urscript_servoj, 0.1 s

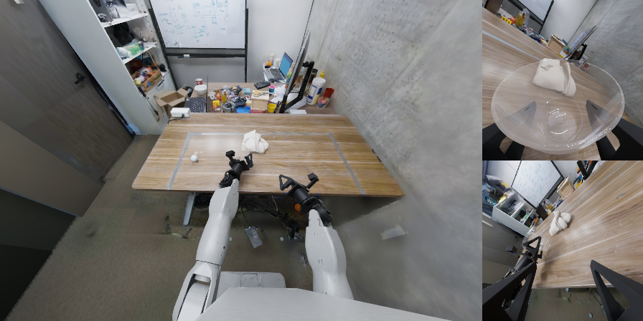R joints 18 4 -3 117 -40 -35 0, 524 -155 114, 90 32 -29, 4 -73 -68, 89. L joints 5 -3 -9 -84 33 14 6, 699 45 75, 92 -36 -14, -22 -78 59, 82. Torso joints -205. Camera 159 58 715, 63 1 -78, 1 -100 0
servoj([0.3171, 0.0648, -0.0476, 2.0455, -0.7054, -0.6065, -0.0044]) # right
rq_move(3) # right
servoj([0.0864, -0.0486, -0.1537, -1.4741, 0.5677, 0.2357, 0.1012]) # left
rq_move(23) # left
set_torso([-0.205])

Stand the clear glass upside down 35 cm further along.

servoj([0.2677, 0.1125, -0.0538, 1.9900, -0.8438, -0.6143, -0.0185]) # right
servoj([0.0750, -0.0893, -0.1336, -1.4939, 0.7062, 0.2328, 0.0858]) # left
rq_move(138) # left
